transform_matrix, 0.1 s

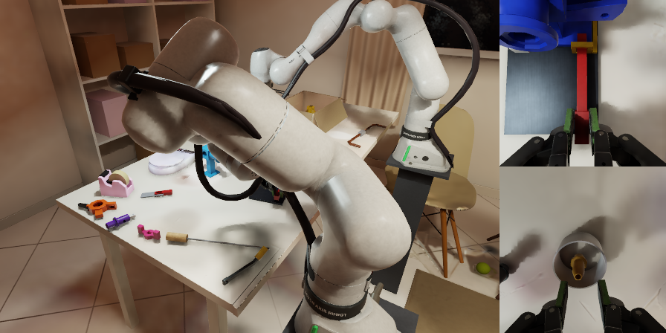R 620 -236 98, 1 0 -100, -52 -85 -1, 34. L 328 114 38, 9 -44 -89, -96 -27 3, 17. Camera -104 936 642, 49 -73 -48, -83 -55 -1
right matrix: 0.854 -0.521 0.010 0.620 -0.521 -0.854 0.000 -0.236 0.009 -0.005 -1.000 0.098; gripper: 0.034
left matrix: 0.259 -0.962 0.092 0.328 -0.856 -0.272 -0.440 0.114 0.448 0.035 -0.893 0.038; gripper: 0.017

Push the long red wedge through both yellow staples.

right matrix: 0.854 -0.521 0.010 0.620 -0.521 -0.854 0.000 -0.235 0.008 -0.006 -1.000 0.099; gripper: 0.033
left matrix: 0.270 -0.959 0.090 0.331 -0.857 -0.281 -0.431 0.105 0.438 0.039 -0.898 0.037; gripper: 0.000
